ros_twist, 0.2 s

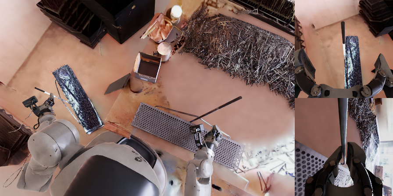R 476 -199 165, 90 13 -41, 42 -40 81, 8. L -9 662 33, 29 86 -41, 95 -30 6, 126. Camera 175 5 1265, 17 15 -97, 65 -76 0

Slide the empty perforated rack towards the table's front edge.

right_twist: {linear: {x: -0.020, y: 0.016, z: 0.000}, angular: {x: 0.00, y: 0.00, z: 0.00}}
right_gripper: {position: 0.000}
left_twist: {linear: {x: 0.000, y: 0.000, z: 0.000}, angular: {x: 0.00, y: 0.00, z: 0.00}}
left_gripper: {position: 0.126}
